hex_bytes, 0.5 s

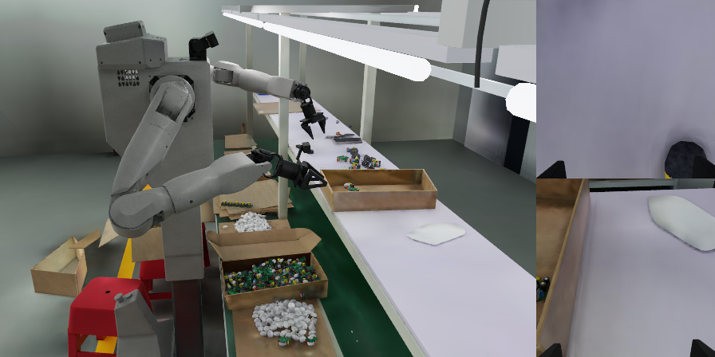R 175 533 1441, 95 32 4, 4 -1 -100, 62. L 235 569 2169, 37 93 -5, -88 34 -34, 62. Camera 1115, 0 34 94, 100 0 0

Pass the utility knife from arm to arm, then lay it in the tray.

8008008008008008004CE4F092B71A78973D7494EC
